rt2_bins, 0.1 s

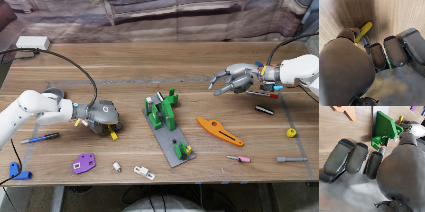R 565 -177 197, -42 74 -53, -85 -11 52, 43, tips -46 -135 237, -44 -192 237, -14 -141 137, 7 -140 130, 21 -146 122. L 524 206 9, 15 9 -98, 56 -83 1, 8, tips -53 161 215, -55 178 216, -25 149 131, -6 151 126, 10 156 118. Camera 37 28 877, 57 -1 -82, -3 -100 0

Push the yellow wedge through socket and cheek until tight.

0 125 129 131 123 115 130 166 128 128 128 128 128 128 128 128 128 128 128 128 128 128 128 128 128 128 129 128 128 255 128 128 128 128 128 128 128 128 128 128 128 128 128 128 128
